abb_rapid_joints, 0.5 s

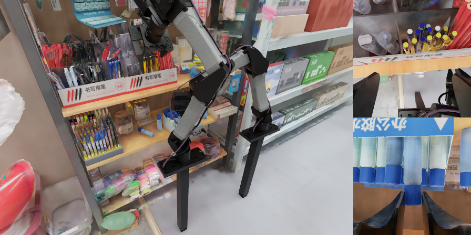R joints 78 111 82 -54 35 -107, 202 127 119, 58 -2 -81, -3 100 -5, 20. L joints 33 65 114 -89 28 20, 190 270 423, 82 -3 -57, -2 -100 1, 87. Camera -519 521 604, 76 -39 -53, -46 -89 -1
T_ROB_R: MoveAbsJ [78.2,111.0,81.7,-53.7,34.9,-106.6], vmax, fine, tool0;
T_ROB_R: g_MoveTo 20.5;
T_ROB_L: MoveAbsJ [32.7,65.5,114.3,-88.8,28.1,20.4], vmax, fine, tool0;
T_ROB_L: g_MoveTo 87.0;

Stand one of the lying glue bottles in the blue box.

T_ROB_R: MoveAbsJ [78.2,114.7,79.6,-48.1,35.0,-106.0], vmax, fine, tool0;
T_ROB_R: g_MoveTo 10.0;
